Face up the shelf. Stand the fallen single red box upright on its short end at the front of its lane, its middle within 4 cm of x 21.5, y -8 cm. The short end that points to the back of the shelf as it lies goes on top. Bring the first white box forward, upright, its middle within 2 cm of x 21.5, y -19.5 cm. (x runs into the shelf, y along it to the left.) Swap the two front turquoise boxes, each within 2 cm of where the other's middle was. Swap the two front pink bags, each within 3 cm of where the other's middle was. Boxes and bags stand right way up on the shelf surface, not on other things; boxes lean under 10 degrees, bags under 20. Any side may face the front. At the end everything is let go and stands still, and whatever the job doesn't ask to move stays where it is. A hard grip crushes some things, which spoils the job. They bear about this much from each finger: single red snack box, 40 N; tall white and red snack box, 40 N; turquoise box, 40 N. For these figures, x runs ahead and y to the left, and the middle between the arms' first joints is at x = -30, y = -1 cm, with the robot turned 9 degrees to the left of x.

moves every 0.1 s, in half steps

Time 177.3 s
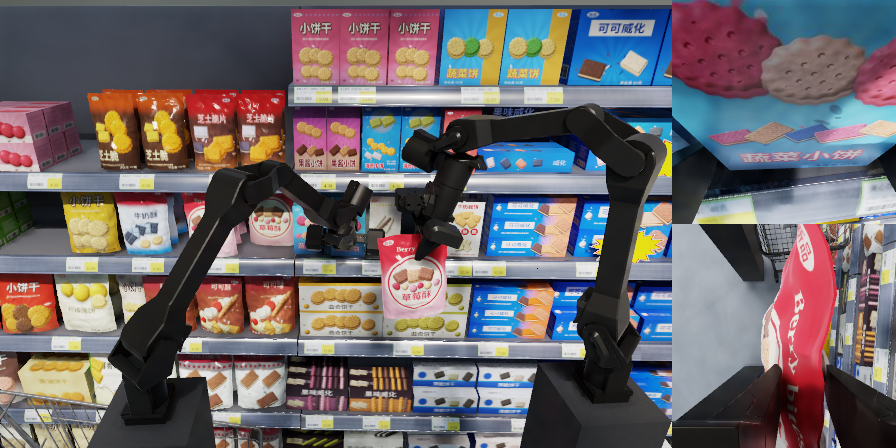C523 R539605446466594496496503600019 L511633513510566575599501486086

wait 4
L499500488
L498498464500504500500
L495500434500506500500
L492498418502506500500
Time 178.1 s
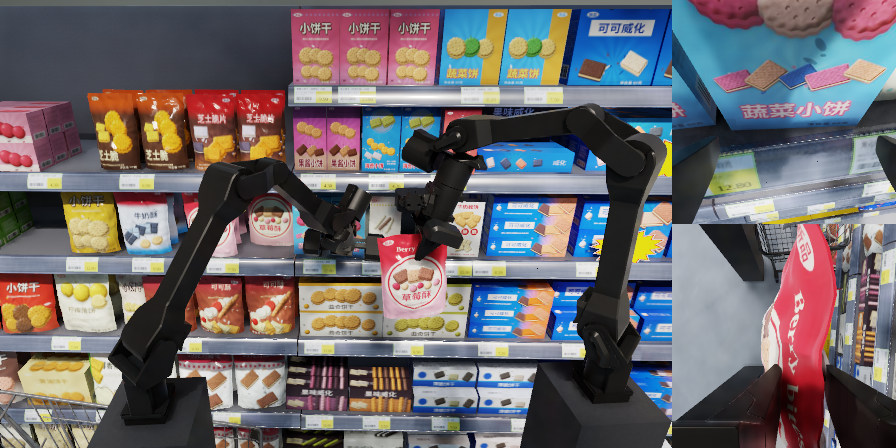C523 R539605446466594496496503600019 L510633507511566575599501484086

L488500423500506500500
L487500447
L491498478
L498498496
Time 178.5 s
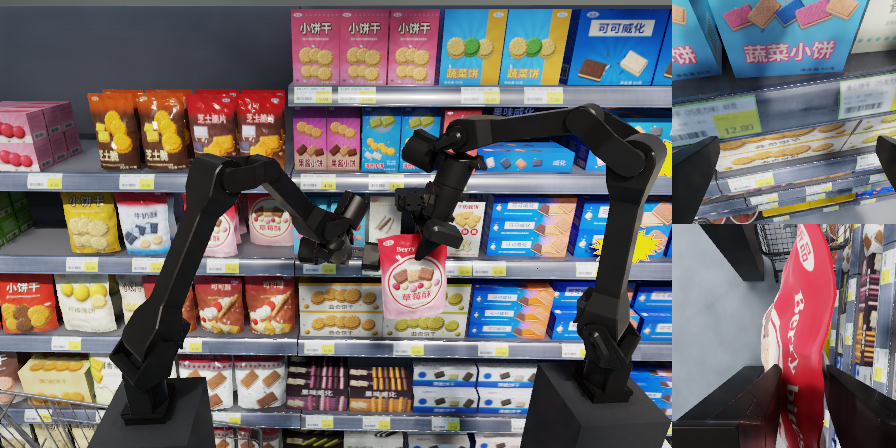C523 R539605446466594496496503600019 L508633495513566574598501481086

hold
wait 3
L496498504502500498500
L483498511506498498500
L461502520508494498500
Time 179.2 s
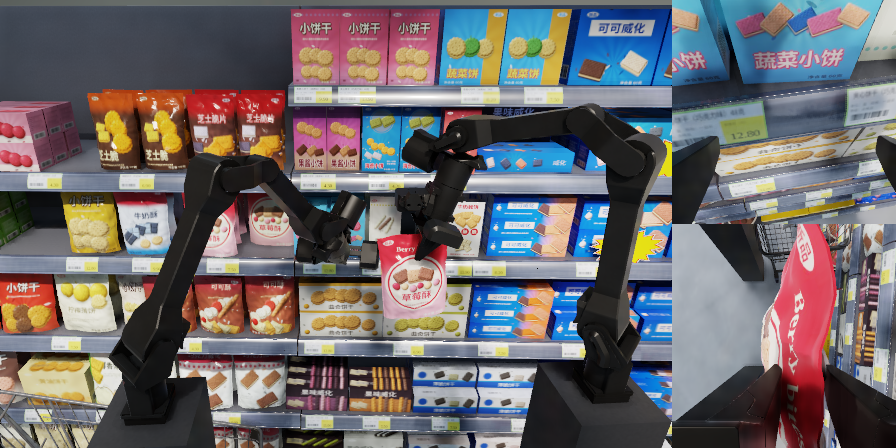C523 R539605446466594496496503600019 L506632497513564576598500483086

L441504529510490497500
L424502534514488497500
L410502535518486497500
L396498532520484497500
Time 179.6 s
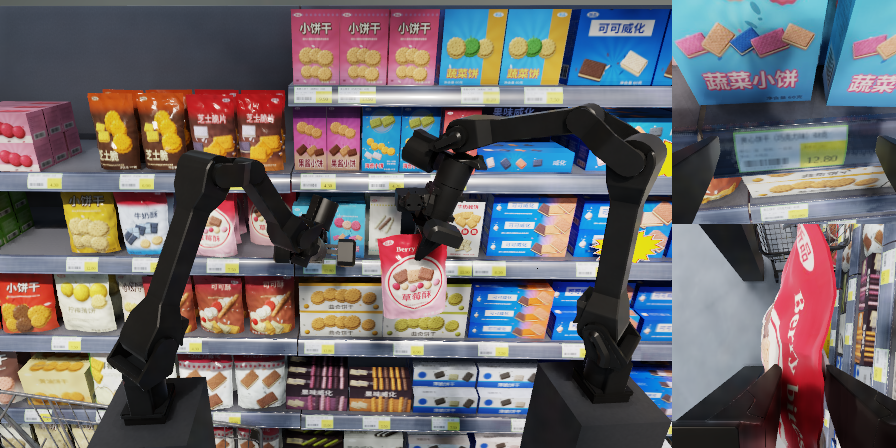C523 R539605446466594496496503600019 L490633504508555583600499491086

L383496526522482499500
L377492518522482499500
L372490509522480501500
L372484497524480503500
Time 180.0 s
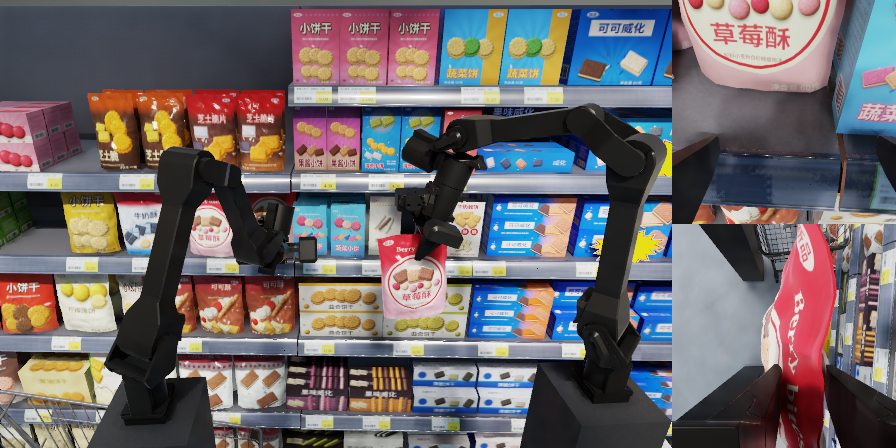C523 R539605446466594496496503600019 L465630508496541591600499504086

L377482486522480503500
L385480478522480505500
L399478475520482505500
L412480471516484505500
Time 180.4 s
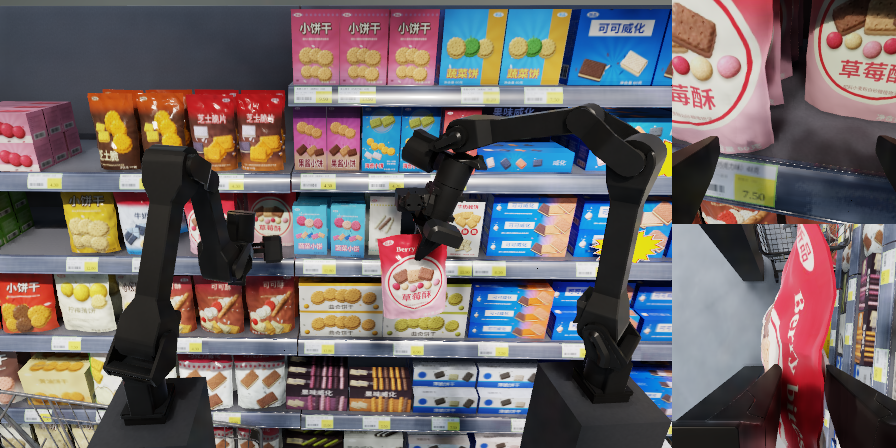C523 R539605446466594496496503600019 L446626505485527595599499516086

L427480474514486505500
L449486477510490503500
L471492485506494502500
L488498495
